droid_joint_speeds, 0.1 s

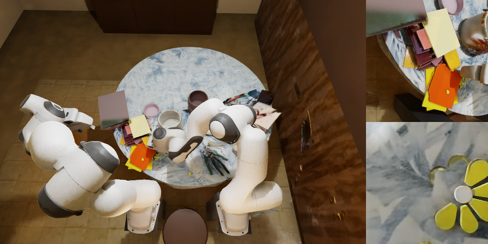R joints 9 43 37 -128 -59 151 -28, 302 153 12, 0 0 -100, 23 97 0, 24. L joints 5 -10 43 -131 -13 103 98, 313 525 307, 0 -47 -88, -2 -88 47, 78. Camera -106 29 1221, 46 1 -89, 2 -100 0

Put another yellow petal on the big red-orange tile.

[0.00, 0.00, -0.01, 0.00, 0.01, 0.01, -0.01, 0.94, 0.00, 0.00, 0.00, 0.00, 0.00, 0.00, 0.00, 0.00]
